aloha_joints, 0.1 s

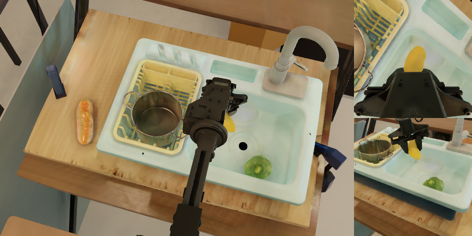R joints 4 2 16 -3 54 -32, 349 13 84, 32 -3 -95, 56 -80 22, 27. Camera 4 -12 768, 41 13 -90, 30 -95 0
[0.065, 0.029, 0.273, -0.056, 0.940, -0.561, 0.47]

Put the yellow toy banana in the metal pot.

[0.212, -0.048, 0.280, -0.196, 0.963, -0.040, 0.00]
